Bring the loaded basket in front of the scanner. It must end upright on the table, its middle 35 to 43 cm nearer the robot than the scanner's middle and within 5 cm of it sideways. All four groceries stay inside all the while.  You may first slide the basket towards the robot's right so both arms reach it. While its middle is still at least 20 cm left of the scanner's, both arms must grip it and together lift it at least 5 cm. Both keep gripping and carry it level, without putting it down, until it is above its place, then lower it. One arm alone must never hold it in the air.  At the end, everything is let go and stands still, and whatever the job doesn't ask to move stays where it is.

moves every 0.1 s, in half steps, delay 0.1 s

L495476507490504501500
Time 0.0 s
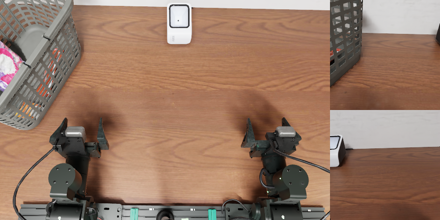C570 R572679307498509600600498502094 L447680307500512599600499500094

L490452514482508502500
L485402522475516506500
L492358529477526507500
L493344537477532509500
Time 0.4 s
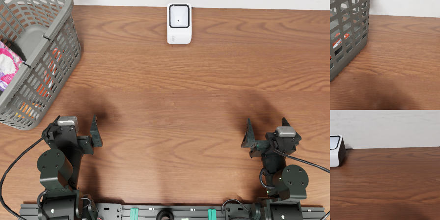C570 R572679307498509600600498502094 L443680308498528596600498503094

L492344542477536511500
L478350547478538513500
L465354553478538515500
L448370560480538515500
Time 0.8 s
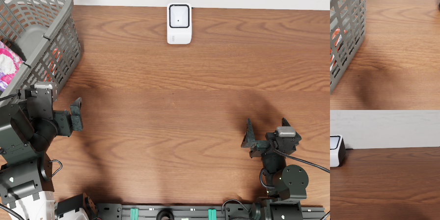C570 R572679307498509600600498502094 L438661314507552585600497494094

L434382566482538517500
L435412559488534518500
L444430550498530518500
L459448536502524516500
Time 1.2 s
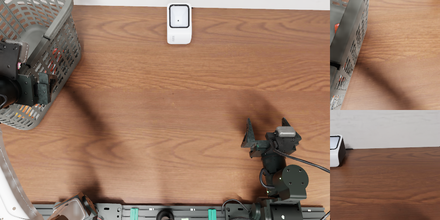C570 R572679307498509600600498502094 L425647324519573566598493480094

L466456529504520514500
L471462524506516511500
L474468520505512509500
L478472517505510507500
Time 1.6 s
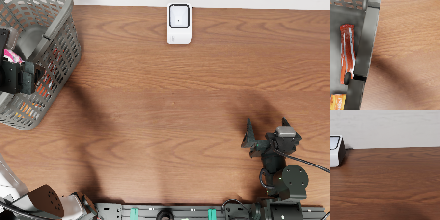C570 R572679307498509600600498502094 L420645328521576561596496473094

L480474515505508505500
L480476515505508505500
L480476515505506505500
L480478515505506505500
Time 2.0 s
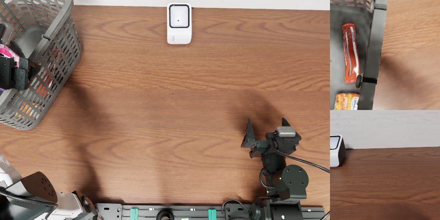C570 R572679307498509600600498502094 L417644330522579558595496469094

L484478512505506505500
L487480508507504505500
L489480506509502505500
L490480503509502505500
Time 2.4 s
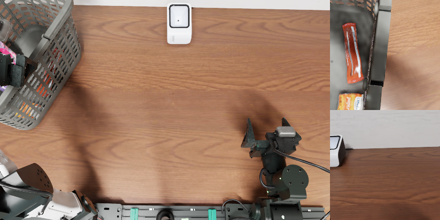C570 R572679307498509600600498502094 L416644331523580556595495468094

L492480503509502505500
L493480505508502503500
L493480505508502503500
L493480505508502503500
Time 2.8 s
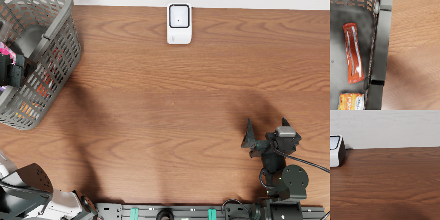C570 R572679307498509600600498502094 L416644331523580556594496467094

L495480505508502503500
L495480505508502503500
L495480505508502503500
L495480505508502503500
L495480505508502503500
L495480505508500503500
L497482505506500503500
L499486504
L499486504
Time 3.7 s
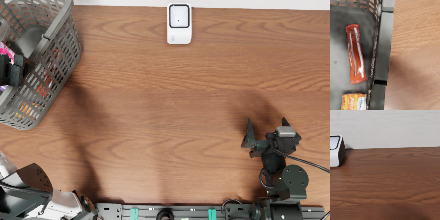C570 R572679307498509600600498502094 L415643331522579557595497467094

L499490504
L498492502
L498492502
L498492502
L498492502
L498494502
L498494502
L500494502
L500494502
L507514521502506500500
L516534540500510500500
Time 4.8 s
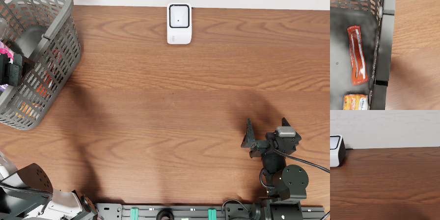C570 R572679307498509600600498502094 L415642331521579558595499467094

L525558553496516501500
L538580553488518498500
L530572540488514498500
L525572533490508499500
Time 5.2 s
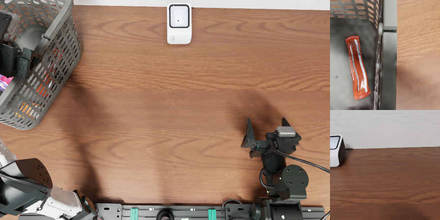C570 R572679307498509600600498502094 L416647339524578558592500462094

L523576533494504501500
L524574525492502499482
L522562513490500497483
L515540504492498497460
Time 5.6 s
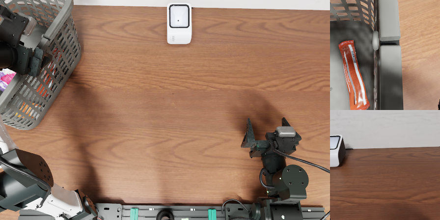C570 R572679307498509600600498502094 L419658345526579556590501457081

L512528500492496497460
L512522498494496499460
L512520498494498499460
L512518496494498499472
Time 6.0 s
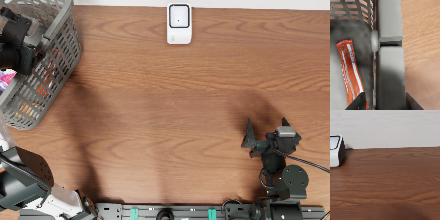C570 R572679307498509600600498502094 L420660346526579556591500457024

L505516495494496499482
L505516495494496499482
L505516495494496499482
L517498492494494499490
L527478490494492499490
L549478487494484499490
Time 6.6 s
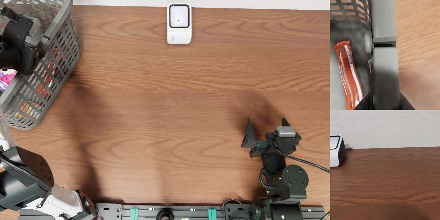C570 R572679307498509600600498502094 L420660346526579556590500457019

L569478487496480499490
L594480479497474492490
L609482471499472490485
L595482471500476488485
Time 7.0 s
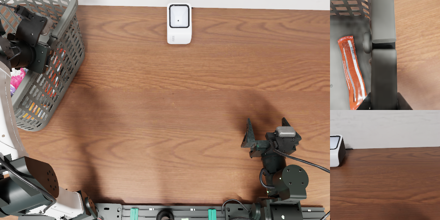C570 R572679307498509600600498502094 L428660346518582555593504464016

L593482471500474488485
L591484473502470488490
L597482473503466490490
L599482468503466490490
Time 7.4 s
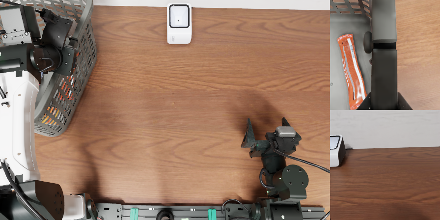C570 R572679307498509600600498502094 L442660344512582556596504473016

L595482471505464489490
L589482472505462489490
L558482478507468489490
L556482478507468489490
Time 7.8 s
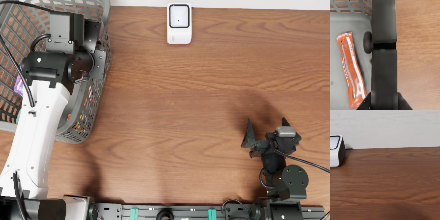C570 R572679307498509600600498502094 L458660341506583556598504483016

L561482475507466491490
L579480473507462491490
L556480478507468491490
L555480486507466491490
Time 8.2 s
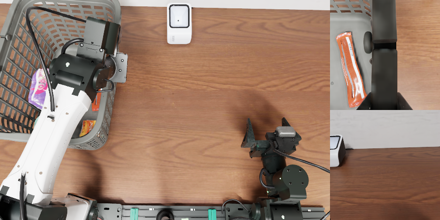C570 R572679307498509600600498502094 L469660338501583556600504493016

L561480492509464493490
L564480493509464493490
L565480491511468492490
L564480493511468492490
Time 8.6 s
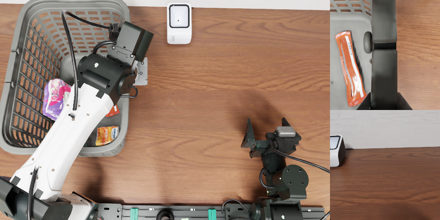C570 R572679307498509600600498502094 L478660336495583556600504502016

L556480494509470495490
L548480495511474494490
L528480498511480494531
L514480500511486494531
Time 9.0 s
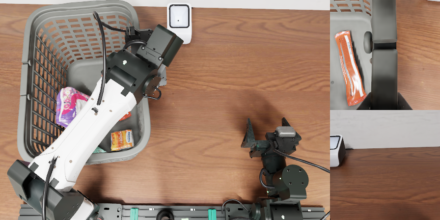C570 R572679307498509600600498502094 L488660334489583555599504513020

L506480503510488497521
L498486502508492501500
L500488502508494501500
L500492502506494503500
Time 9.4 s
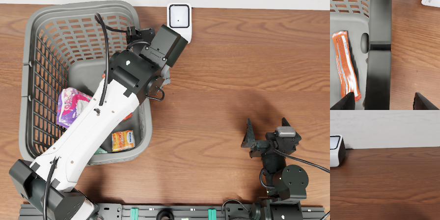C570 R572679307498509600600498502094 L489658334490582556599501517046

R488476502496498499500 L499468496506494503540
R474452502490498499500 L499444492506494503540
R458412504486498498500 L490412485508496501527
R458376506488502500500 L481392480510496501510
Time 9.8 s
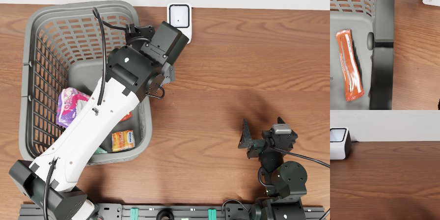C570 R568678307493516598600498507094 L488653333489583555599502517087

R465378509490508501500 L459414479510496501500
R471394508492510503500 L441442482510496501500
R473408508492512503500 L422464474505496503500
R489434508497512505500 L436470474505498503500
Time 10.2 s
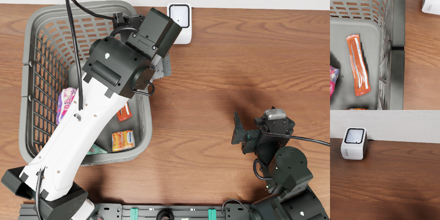C570 R558662308489526596599496513094 L483641330489582557598500518093

R481434509499512504500 L433482469
R467436507494510503500 L429502467
R451424509493506505500 L415506469
R473438510497510506500 L440500474
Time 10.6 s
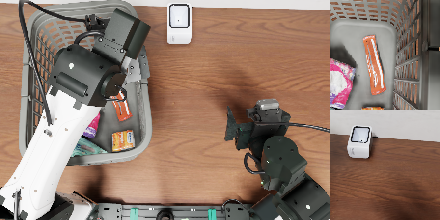C570 R553655308489532594599494513094 L473639327488581558598500520093

R469442508497510508500 L442500472
R454446506495508507500 L436506473
R437438511493506507500 L419508469
R459450510497508508500 L444502473
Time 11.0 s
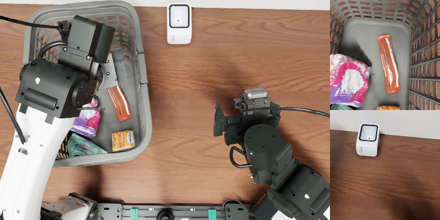C570 R543647309489540591599493515094 L460639323488581558598500521093

R457454510497510510500 L448504473501508504500
R447460507495508509500 L440508474500508502500
R429450510493506511500 L423512468498506502500
R451464509497506510500 L450506475500508502500
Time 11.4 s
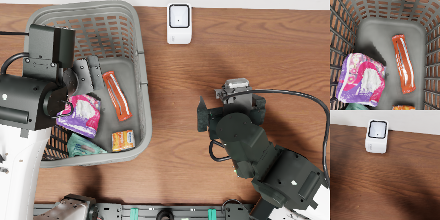C570 R533643310489546588599493516094 L448639320487581558597499522093

R447474509495506509500 L456506474500510502500
R440470506495504509500 L446510475498510502500
R419470511493504509500 L429512469498508502500
R443478508495504509500 L457508478500510502500
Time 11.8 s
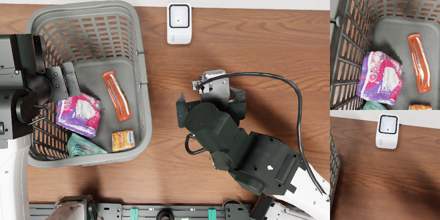C570 R522642311489552585598493517094 L436639316486581557597500524093

R443482508495504509500 L465508479500514502500
R434482507493504509500 L457508478500512502500
R415486510491502509500 L442510474500510502500
R438494506493502507500 L467508480500512502500
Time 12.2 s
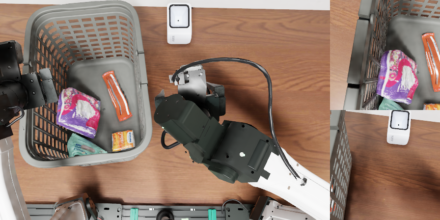C570 R513641312489556582598494518094 L427640313486581557597500524093

R444494506493502509500 L484508486500512500500
R446488503493502509500 L490508489500512500500
R440488504493500509500 L486508488500508500500
R446496501493500507500 L488510489498506498500
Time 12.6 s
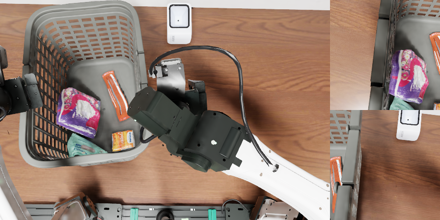C570 R503641314489561578598495518094 L420640310487580559598500522093

R454494500495500507500 L493510491498506498500
R462492501497500508500 L497510494
R466492501499502508500 L502508498
R472494500497502506500 L504510497
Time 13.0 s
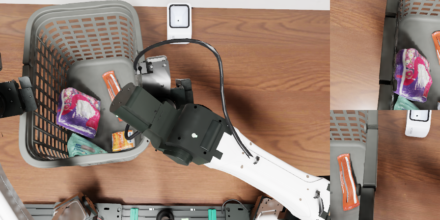C570 R496642315488564576598496519094 L418640309488580559598500520093

R472494500 L504510497
R472494500499500504500 L504510497
R472494500 L502510498
R478494499499500504500 L502510498
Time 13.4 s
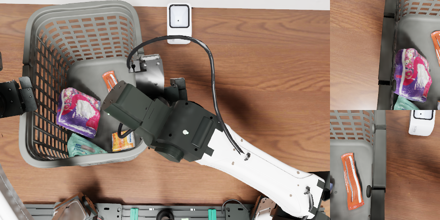C570 R493642315488565575598497519094 L418640309488580559598500519093

R484494498 L502510498
R488494498 L502510498
R488494500 L502510498
R490494499 L502510498
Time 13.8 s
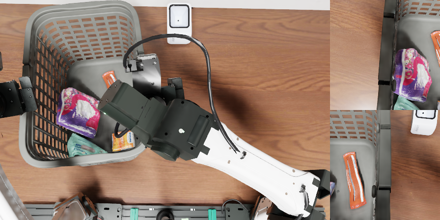C570 R492642315487565575598497519094 L418640309489580559598500519093

R490494499 L502510498
R490494499 L502506498
R490494499
R490494499
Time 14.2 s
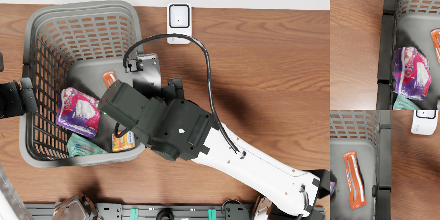C570 R492642315487566574598497519094 L418641309489580559598499519093

R492496499
R496498499
R496498501
hold
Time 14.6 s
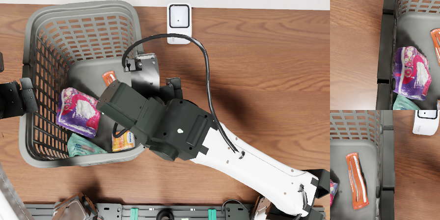C570 R491642315487565575598498519094 L418641309489581558598499519093

hold
hold
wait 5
R502520498496504499500 L497518523500502500500
R504540497490506497500 L494538545500504500500
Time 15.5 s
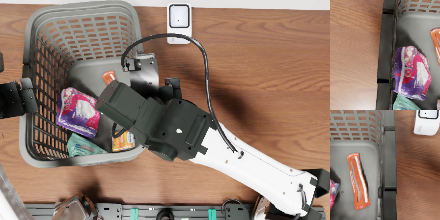C570 R491642315486565575598499519094 L418641309489581558598499519093

R502540498490506497500 L496534541
R504556497487506496500 L498542547498506498500
R506570497483508494500 L498546557500506500500
R506574497483508494500 L498548557498508500500
